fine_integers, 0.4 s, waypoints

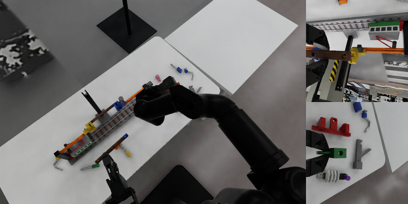R 476 -369 101, -17 -64 -75, -94 33 -7, 6. L 444 76 244, 88 -24 -41, 42 -4 91, 18. Camera 242 6 1053, 28 -27 -92, -69 -72 0
47650,-36931,10058,14369,-20726,6177,637,44419,7596,24448,16092,13288,7791,1757

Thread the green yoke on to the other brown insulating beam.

47811,-30970,15622,12599,-24168,5332,0,44397,7648,24499,16138,13230,7787,0
